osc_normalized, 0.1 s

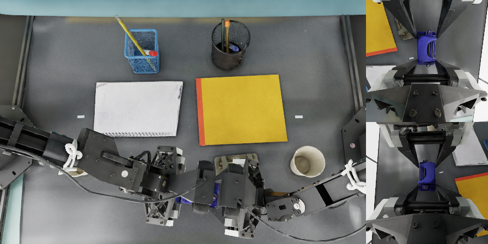R -113 -58 64, 10 70 -71, 99 -13 0, 52. L -102 18 64, -3 -34 -94, -99 12 -1, 52. Camera -160 -8 785, 28 3 -96, 1 -100 -2

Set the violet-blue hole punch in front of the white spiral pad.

[0.043, 0.076, -0.007, 0.000, 0.005, -0.004, 0.66, 0.046, 0.076, -0.007, 0.006, 0.006, -0.012, 0.67]
